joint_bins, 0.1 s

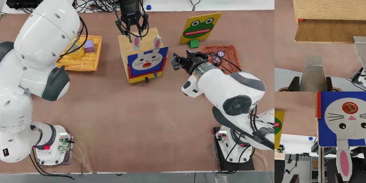R joints 26 -51 32 -158 -31 153 -112, 299 -165 435, 82 21 -54, -25 97 -2, 53. L joints -72 34 50 -60 -50 65 -51, 376 30 444, -47 -15 -87, 28 -96 2, 39. Camera -98 23 1034, 35 0 -94, -1 -100 -1

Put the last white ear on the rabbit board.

128 128 128 128 128 128 128 162 126 127 129 124 129 131 129 1
